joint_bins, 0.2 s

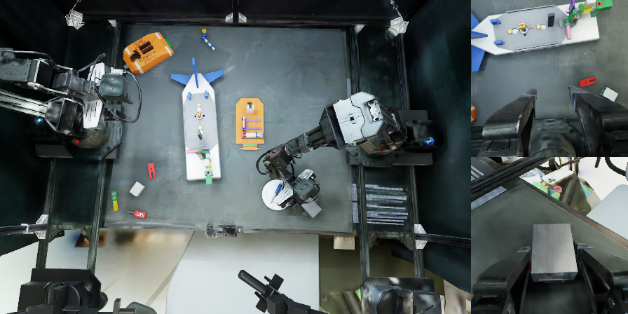R joints 15 35 27 55 80 -157, -239 -260 14, -67 -64 -39, -69 72 0, 44. L joints -5 -49 39 3 71 -5, -3 267 258, 0 -48 -88, -100 0 0, 36. Camera -248 -16 963, 18 0 -98, 3 -100 0

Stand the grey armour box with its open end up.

128 128 128 128 128 128 0 128 128 128 128 128 128 144
